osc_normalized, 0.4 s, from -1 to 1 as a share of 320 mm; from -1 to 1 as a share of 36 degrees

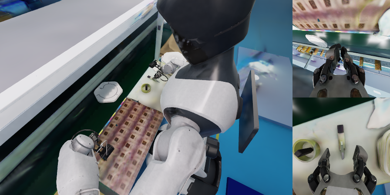R 333 -401 56, 56 -15 -81, -26 -96 0, 77. L 409 318 152, 34 -30 -89, 17 95 -26, 0. Camera 48 363 845, 26 -52 -81, -89 -45 0

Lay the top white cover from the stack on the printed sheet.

[-0.012, -0.012, 0.004, 0.071, 0.000, -0.070, -0.29, 0.000, 0.000, 0.000, 0.000, 0.000, 0.000, 1.00]
